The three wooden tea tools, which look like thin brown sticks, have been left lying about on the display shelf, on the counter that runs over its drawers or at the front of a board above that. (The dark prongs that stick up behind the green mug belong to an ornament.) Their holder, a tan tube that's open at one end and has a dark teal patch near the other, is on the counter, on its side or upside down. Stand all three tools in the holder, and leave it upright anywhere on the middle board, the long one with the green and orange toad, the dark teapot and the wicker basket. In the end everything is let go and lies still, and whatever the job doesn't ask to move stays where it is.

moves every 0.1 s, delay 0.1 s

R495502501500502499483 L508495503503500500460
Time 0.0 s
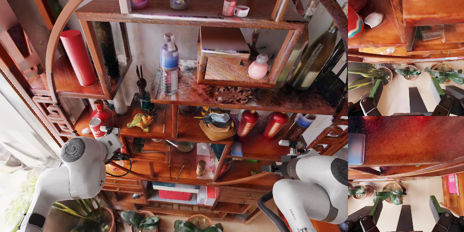C546 R614684341502588547600502492090e587637194 L436683356504588547599501490091e440637206

R491505502500503497483 L516490507505500500460
R479510504501507494486 L533480514511501499460
R469514506502510492500 L549472518515501498460
R458521509504513489500 L565465522520502496460
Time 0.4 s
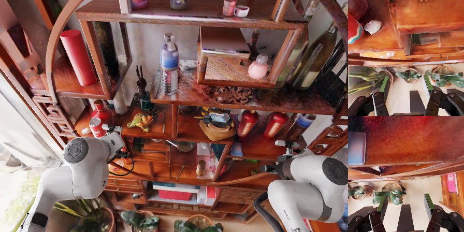C546 R610685342506588547599499489073e586637194 L440680359503585552599503489062e439638206

R451526510506515488500 L573461523522502495466
R447531511507515489500 L576462522524502494476
R446534512509515489500 L575464520524502494486
R447536515510514491500 L572467518523502494500
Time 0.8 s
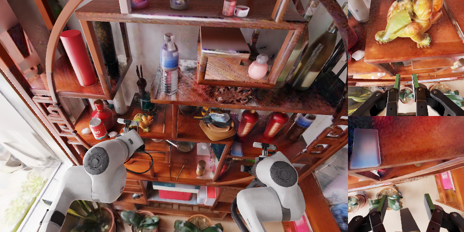C546 R595693345523585548596487475073e579637195 L460668366508571570599502487025e438639205

R448538517511513492500 L570470517523502493500
R452540519511511493500 L562477517520502494500
R455541521512510494500 L556484518517502494500
R457543522512509496500 L540494518511502495500
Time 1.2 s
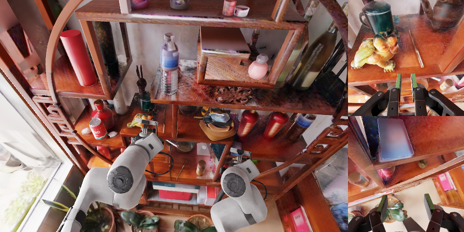C546 R577706350539575554590480462073e568637200 L482657371513550586599502484022e440637207

R456543523513509497500 L527501519507501496500
R456542524513508497500 L513503516503500497500
R455542525514507497500 L506502511501499497500
R456544526515506498500 L503500507500498497500
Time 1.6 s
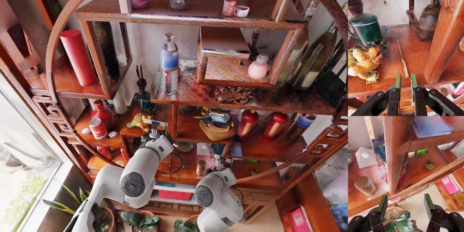C546 R566718354546566559587481454073e555638207 L488658374516545588598501482022e443633210

R457545527516506498500 L503497504501498497500
R458548529518506498500 L503496504501499497500
R459548531521506497500 L503496503
R461548534523506496500 L502497503
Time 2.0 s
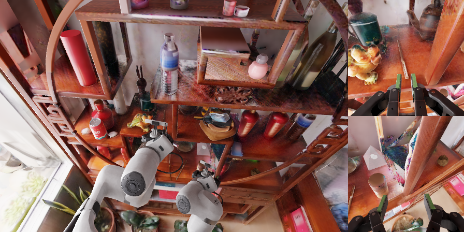C546 R551736360550557565583488446073e536649215 L489658375516544588598500482022e444632211

R464548536524506494500 L502498503
R471544538523505494500 L502498502
R479540538521504494500 L501499502
R490530535516504495500
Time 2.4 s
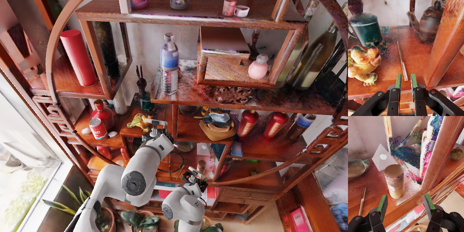C546 R542751368554543572581497441073e523669219 L489658375516544588598498483022e444632212

R497521531512503496500
R500511523508502497500
R500505515505502498500
R498503509503501499500
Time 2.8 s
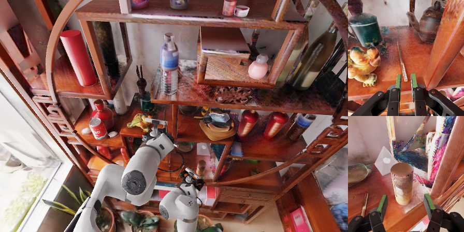C546 R542755374557535574580499440073e519682222 L489658375516544588598498483022e444632212

R497502505
R498503504
R499503504
R500502504
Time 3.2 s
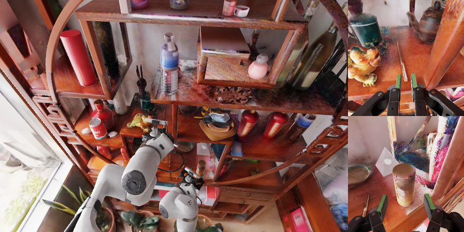C546 R541755375557535575580499440073e518684223 L489658375516544588598498483022e444632212

R500502503
R500501503
hold
hold
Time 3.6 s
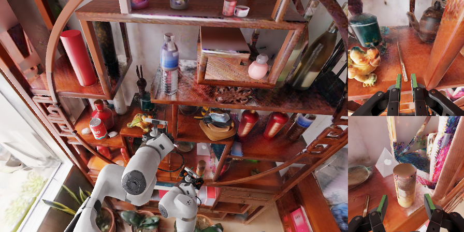C546 R541756376558533575579500439073e518686223 L489658375516544588598498483022e444632212

hold
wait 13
R506504506 L500504505
R512508514 L500507512500501502500
R517512522 L501510517
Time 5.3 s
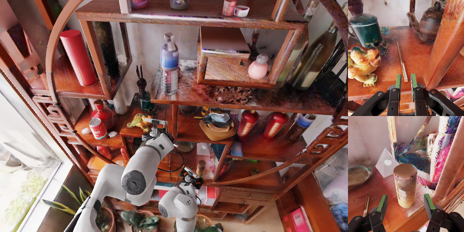C546 R542756376558533575579500439073e517687224 L489657376516544589598498483022e444631213

R519516528 L500513522
R517516530 L500513520499501501500
R514515530 L501512516
R508511523501497499500 L502509511
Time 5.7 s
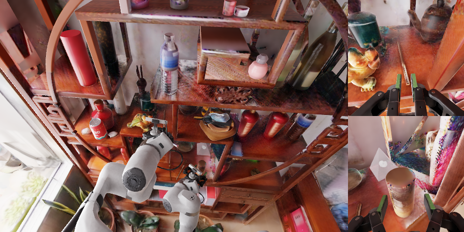C546 R548759381559535573577500437073e515687230 L489660379517544588598499482022e445628217

R502507516501497498500 L502507508
R498505510501497498500 L502504506
R496503507501496498500e499507504 L501502505
R497503507501496498460e499506504 L501502504
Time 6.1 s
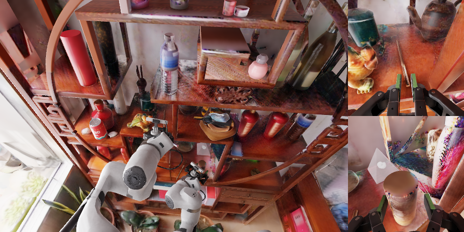C546 R550761385559535572577500436073e514689235 L489662380517544588598499481022e446626219

R498503507501497498460 L501502504
R499503506501497499460 L501502504
R500502505502498499460 L501502504
R500501504501499499460 L501502504500500502477
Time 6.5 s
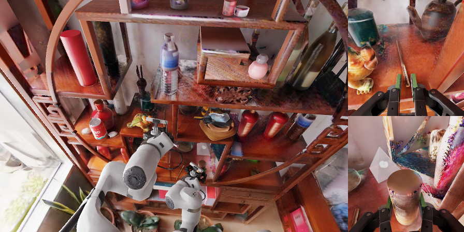C546 R549761386558534574579500438050e514689235 L489663381518544588598499481022e446626219

R500501502501499500460 L501502503500500501477
R500501501500500500460 L501500502500500501481
L501500501500500500491
L501500500500500500494
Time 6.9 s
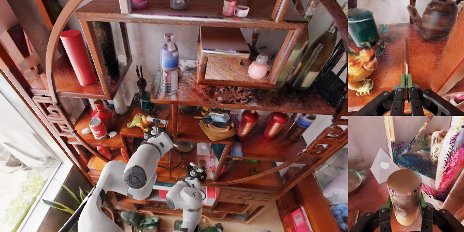C546 R549761386558533575579500439050e514690235 L489663381517544588598500481007e446625220

L501500500500500500494
L501500500500500500494
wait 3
R499495496498500498490 L499496497
R498488492496500495490 L499492494
R497485485492500487490 L498483485
R496482478488500480490 L496475477499500499494
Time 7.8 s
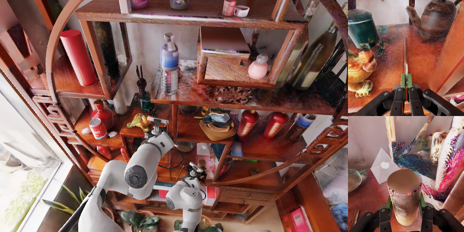C546 R549761386558532575580495440050e514690234 L490662381517544588598500481007e445627218

R495482472486500474490 L494465460496500496494
R495483469484500471490 L493458447494501494494
R496485468484500469490 L493458433490501491494
R498489468483501468490 L493461425488501489494
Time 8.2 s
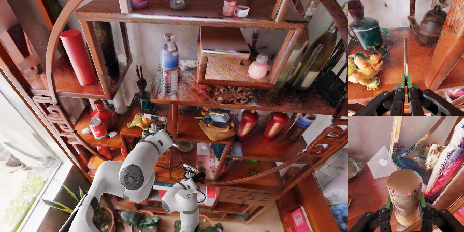C546 R548758381564525573576467445050e515689231 L488651372517547586598497482007e440635210

R499493468483501468490 L494473421483501487494
R499496468484501467490 L496483421479501485494
R499497468484501466490 L500498426474500484494
R498497468485500464490 L505509431470499484494
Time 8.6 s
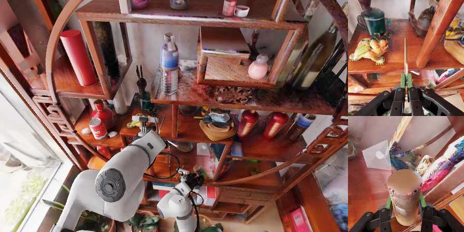C546 R547759374569514571561436453050e516689227 L484643352521560577598484486007e432648199

R497497467485500462490 L511522440466498484494
R496497467485499460490 L515531447464497485494
R495499466486499458490 L522544455461496487494
R493500466486498455490 L527553461459495489494
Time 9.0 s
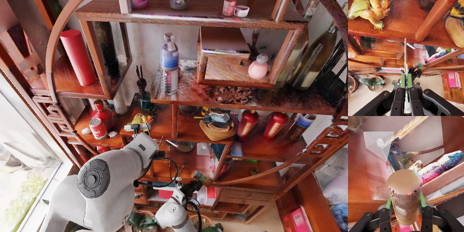C546 R546762367570503571538414465050e517691225 L484650338524577559596472498007e430651198

R490502465487498453490e507515484 L534561470458493491494
R487503465487497452490e508516485 L539566477458492493494
R482505464488498453490 L545569483460491497494
R478507463488498453490 L549570487462491499494
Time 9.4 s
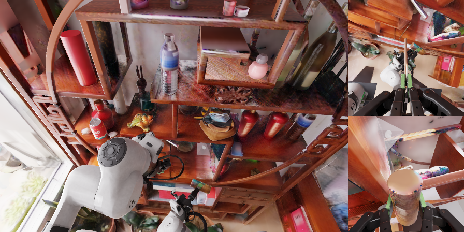C546 R545767357564485575498402482050e518695222 L491669330524592529593469520007e432642204

R472510462489499454490 L552570491465491502494
R467512461489499454490 L553568493468490504494
R463513462490500457490e505515493 L555566497472490506494
R461512463491501460490e503513496 L558564501476490507494
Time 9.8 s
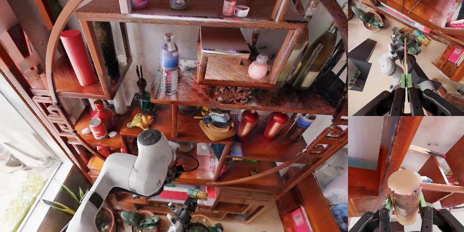C546 R537775346550471582452412498050e520701219 L504694327516599498590486541007e440625222

R463508468494502466490 L561561502480490508494
R467505473495503472490 L564559502483489509494
R475500481498503479490 L565554500486490511494
R481496486499503484490 L564550500489490512494
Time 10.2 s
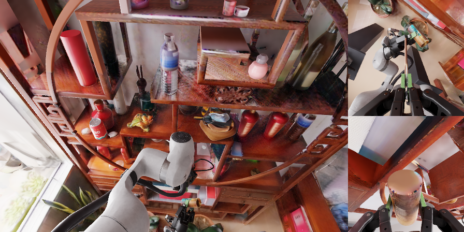C546 R529781339540466585430428504050e521704218 L518711328507599485586502551007e449616240

R487492490501503490490e496497507 L560544499493491513494
R491489493502503494490e495494508 L558539498496492514494
R494487494503504496490 L555533496498493514494
R495486494503504497490 L553529495500494513494
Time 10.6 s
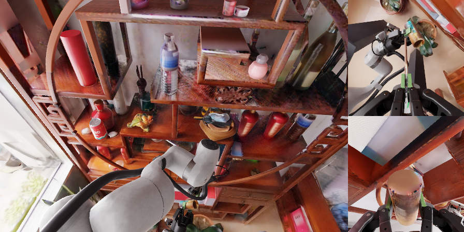C546 R526783338537465586424435506050e521706219 L534726327490598482578519560007e457612267

R495485493502503497490 L552526493502494513494
R494485492502503497490 L550525491503494513494
R495487493502502498490 L545523486503494514494
R497490494 L539520482504495515494
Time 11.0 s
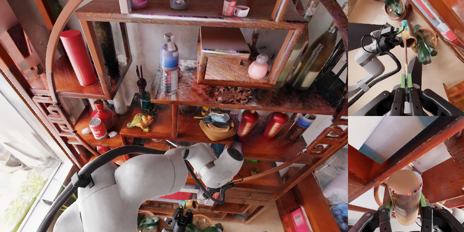C546 R525781337538462584423437506050e520706220 L548733326479597488571523566007e462616289

R499494496e496490504 L528517485504496514494
R501497498e496492504 L519514488504497513494
R502499499 L510508492502499510494
R503500501 L503503495501500507494
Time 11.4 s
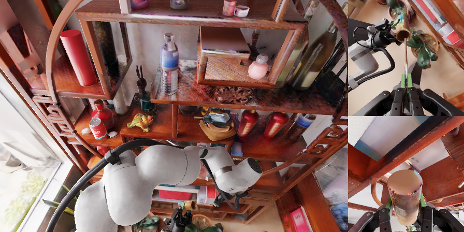C546 R524780336538461584422437506050e520704220 L556738322470595491566527570007e469623301

R503500501 L499499497500501505494
R502500501 L497498497501501504494
R502500500 L496497497501501504494
L496497495501502504494
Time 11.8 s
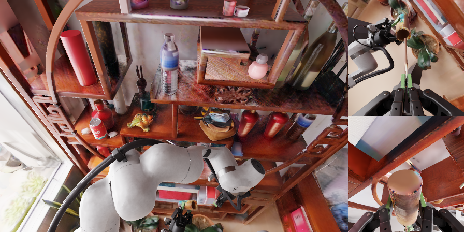C546 R524780336539462584423437507050e519703221 L556739323469595491565528571007e471625303

L497497495501502503494
L498498497
L498499499
L498499501
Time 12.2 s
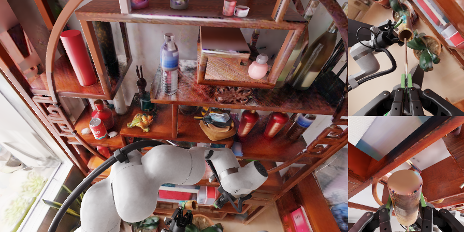C546 R525780336538461584423437506050e519703221 L556739321466594492565530570007e472625303

L498499502
L498499501
L499498500
hold
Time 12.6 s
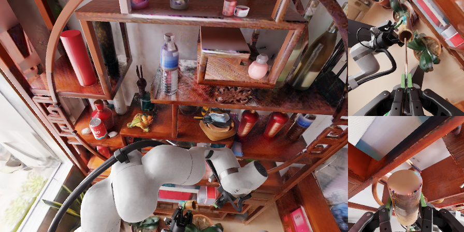C546 R525780336539462584423437506050e519703221 L556739322466594492565530570007e472625302

hold
hold
hold
L499501499
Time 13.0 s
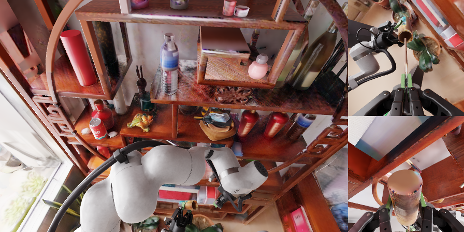C546 R525780336538462584423437506050e519703221 L556738322466594492565529570007e472625302

L499501498
L499501498
L499501499
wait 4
L495506501
L491511502
L485519505
L481525509
L475533513
L471538516
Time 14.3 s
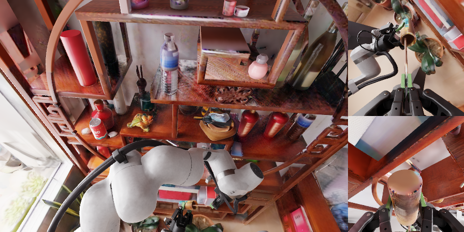C546 R525780336538461584423437506050e519703221 L551743322464593491564531570007e471624302

L468542517
L468542516
L473536513
L479530511
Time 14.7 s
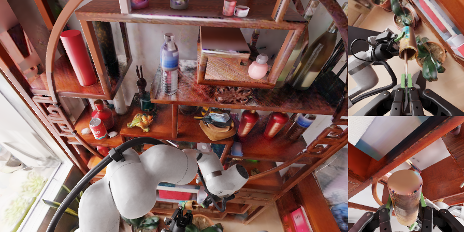C546 R525780336538461584423437506050e519703221 L540756327464593491564531570007e469625304

L489520507
L497512505
L502507503
L504504503
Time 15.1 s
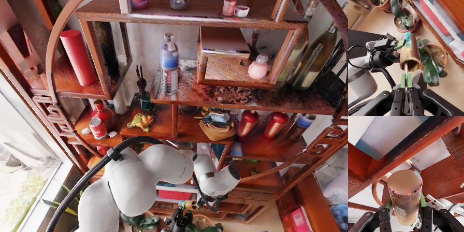C546 R525780336538461584423437506050e519703221 L536760328464593491564531570007e469625305

L504504503
L504504503
L503504502
L502503502
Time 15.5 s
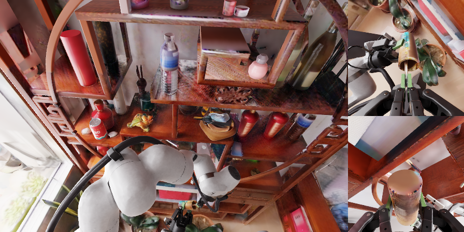C546 R525780336538461584423437506050e519703221 L537760328465593492565530570007e469625305

L501503501
L501502500
hold
hold
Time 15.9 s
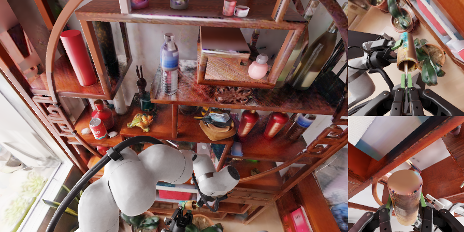C546 R525780336538462584423437506050e519703221 L537761329466594493565529570007e468625306

hold
hold
hold
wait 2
L501499500500500500522
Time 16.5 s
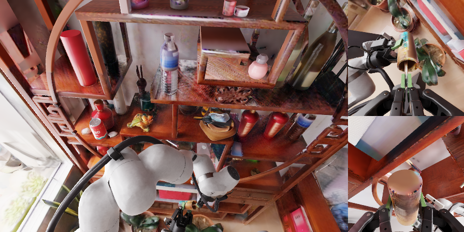C546 R525780336538462584423437506050e519703221 L537761328466594492565529570007e469625306

L501500500500500500522
L498496507503503500520
L495492513506506500510
L482493526512513500500
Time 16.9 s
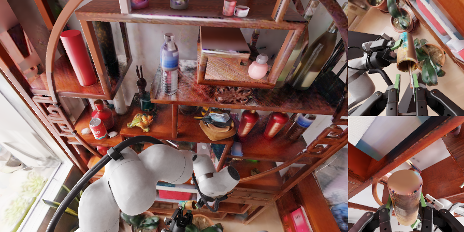C546 R525780336538462584423437506050e519703221 L537761330466594495567528569028e468625305

L469494536517518499500
L454495543522522500500
L443495546525524501500
L439493543525524501500
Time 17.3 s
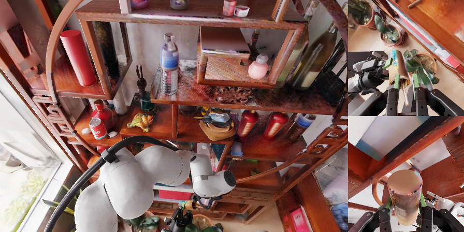C546 R525780336538462584423437506050e519703221 L530762343469593519580515558028e465622301

L440492539525522501500
L444491533523520502500
L449491530522518502500
L455493527520517502500
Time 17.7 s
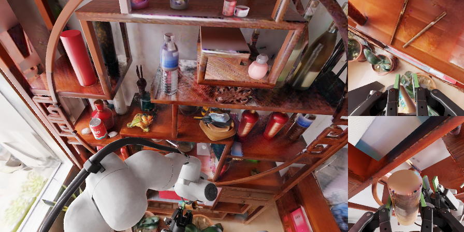C546 R525780336538462584423437506050e519703221 L515762357475584548592505538028e461618296

L459494526519516502500
L463498525517514502500
L465502524516513502500
L470507523514511502500
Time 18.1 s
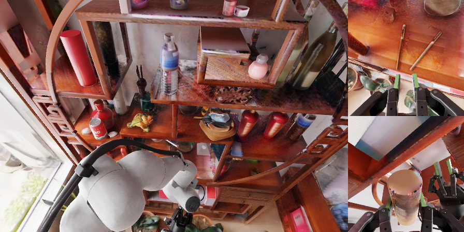C546 R525780336538462584423437506050e519703221 L506762365483574565597502522028e459617295

L474513522513509502500
L482517517509505501500
L488519513506502500500
L492514508503500500500
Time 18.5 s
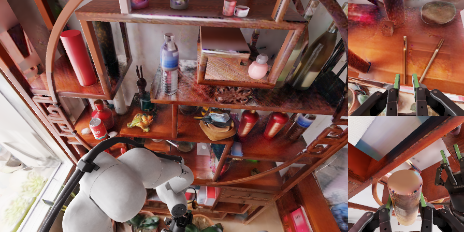C546 R525780336538462584423437506050e519703221 L499766371490566575599502511028e459619299

L496508507
L497502506502498499500
L497499506502497499500
L497498506502497499500
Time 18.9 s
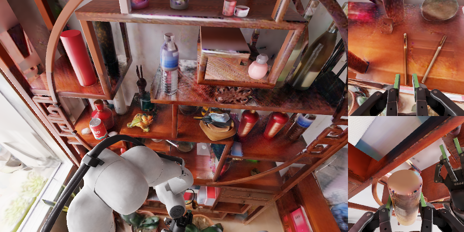C546 R525780336538462584423437506050e519703221 L499769371491566575599503510028e459620303

L496499505502497499500
L497499504
L498500502
hold
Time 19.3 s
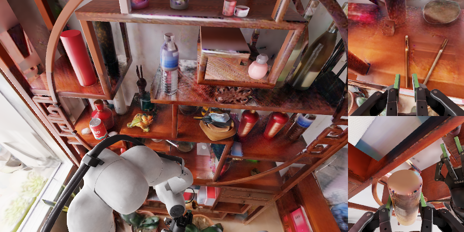C546 R525780336538462584423437506050e519703221 L498768372490565575599502512028e459621303

hold
hold
hold
hold
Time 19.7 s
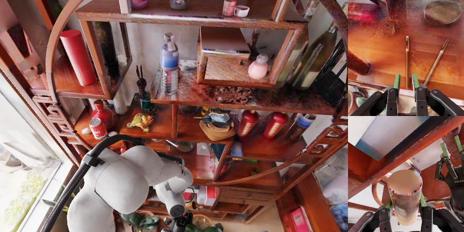C546 R525780336538462584423437506050e519703221 L498768373490565576599501512028e459621303

hold
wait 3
L500506502500501500500
L500513505
L501517507500502499500
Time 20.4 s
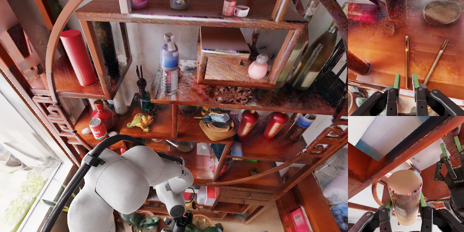C546 R525780336538462584423437506050e519703221 L498769373490564576599502512028e460621304

L502519507500503498500
L503517506
L502513504
L503510503e493509516
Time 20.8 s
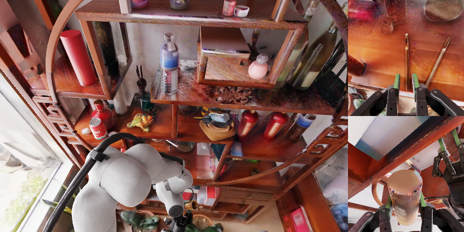C546 R525780336538462584423437506050e519703221 L498774374491565576599501511028e460624308

L502508502e492508515
L502506501
L501504501
L502503501
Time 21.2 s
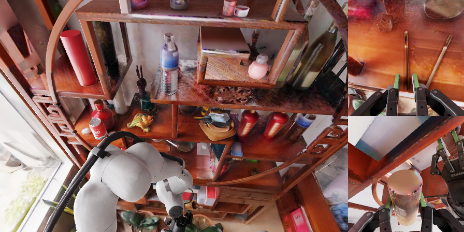C546 R525780336538462584423437506050e519703221 L498775375491564576599501511028e460625311

L502503501
L502503500e488504510
L501503500e487504511
L499504500499501500472
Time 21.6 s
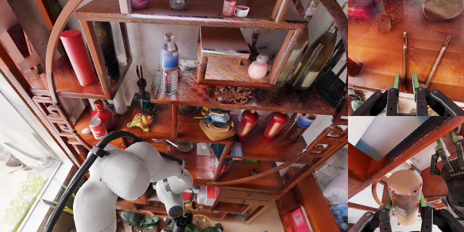C546 R525780336538462584423437506050e519703221 L499775375492564577599499510028e459626312

L498504499499501501472
L498504497499501502476
L500504496499501502486
L501504495499501501495
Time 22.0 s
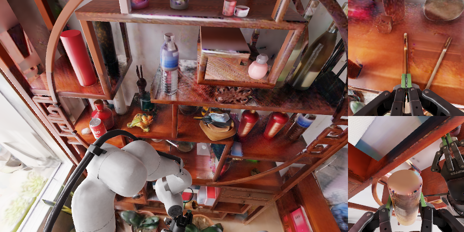C546 R525780336538462584423437506050e519703221 L498775376492563577599499511005e456626314

L501504495498501501495
L501504495498501501495
L500504495
L500504496
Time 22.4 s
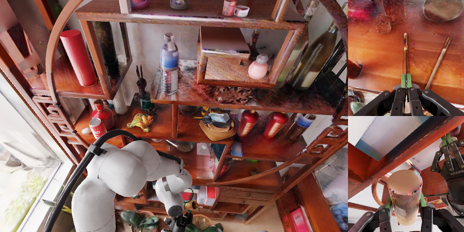C546 R525780336538462584423437506050e519703221 L498775376492563577599499510005e456626314

L500504496
L500499491499498501495
L500493487500495501495
L501489480500490502495
